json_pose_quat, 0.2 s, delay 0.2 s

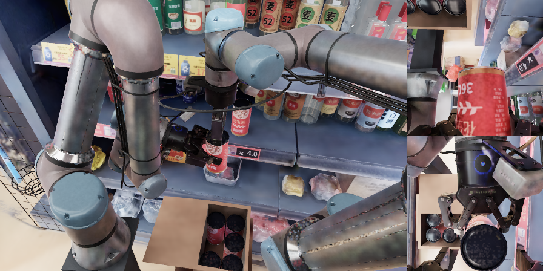R 230 -5 -127, 0 -1 -100, 100 -8 0, 88. L 232 -10 -206, -4 -94 -34, 100 -5 0, 66. Camera -328 -6 373, 74 6 -67, 8 -100 0
{"right": {"position": [0.230, -0.005, -0.127], "rotation": [0.004, 0.736, 0.677, -0.003], "gripper": 0.088}, "left": {"position": [0.232, -0.010, -0.206], "rotation": [0.397, 0.592, 0.564, -0.416], "gripper": 0.066}}

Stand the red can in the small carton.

{"right": {"gripper": 0.087}, "left": {"position": [0.231, -0.010, -0.201], "rotation": [0.396, 0.592, 0.565, -0.416], "gripper": 0.025}}
